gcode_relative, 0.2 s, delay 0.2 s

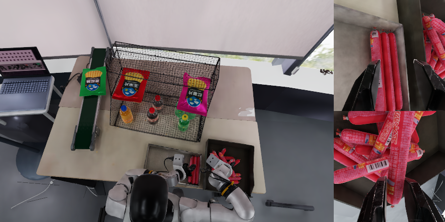R 186 -338 108, 22 -41 -89, 74 -53 42, 17. L 202 -164 72, 54 -58 -61, -19 -79 59, 38. Camera -10 -43 1113, 44 1 -90, 5 -100 1

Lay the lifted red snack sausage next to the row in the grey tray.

T1 G91 G1 X0.3 Y0.0 Z-0.1 A0.3 B0.0 C0.0 S0.7
T2 G91 G1 X0.0 Y0.0 Z0.0 A0.0 B0.0 C0.0 S38.1
